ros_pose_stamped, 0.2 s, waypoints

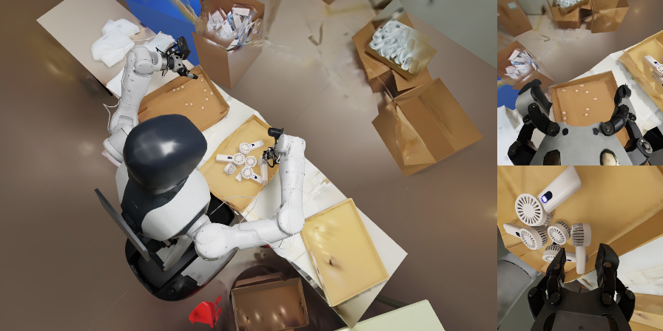R 447 -98 106, -15 29 -95, 65 -69 -31, 58. L 459 440 279, 77 -32 -56, -39 -92 -1, 120. Camera 72 -350 1423, 20 21 -96, 73 -68 0
right_pose: {position: {x: 0.4466, y: -0.0982, z: 0.1057}, orientation: {x: -0.920, y: -0.356, z: 0.018, w: 0.164}}
right_gripper: {position: 0.0578}
left_pose: {position: {x: 0.4592, y: 0.4403, z: 0.2786}, orientation: {x: 0.863, y: -0.180, z: 0.463, w: 0.089}}
left_gripper: {position: 0.1202}

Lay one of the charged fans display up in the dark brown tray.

right_pose: {position: {x: 0.4394, y: -0.0921, z: 0.0941}, orientation: {x: -0.922, y: -0.353, z: 0.015, w: 0.160}}
right_gripper: {position: 0.0571}
